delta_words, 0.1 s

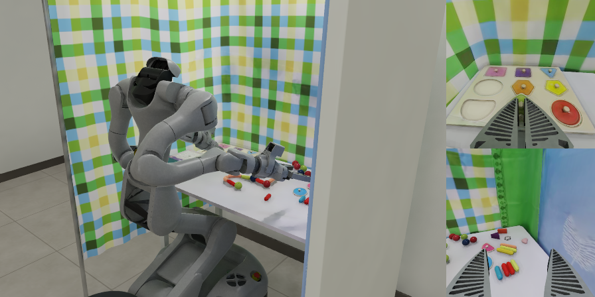R 310 649 1486, 81 35 47, 50 2 -87, 119. L -12 780 2093, 46 55 70, 83 0 -55, 11. Camera 825, 0 34 94, 100 0 0

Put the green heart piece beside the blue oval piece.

R right 0 L right 2 up 33 tipaway 0 close 4
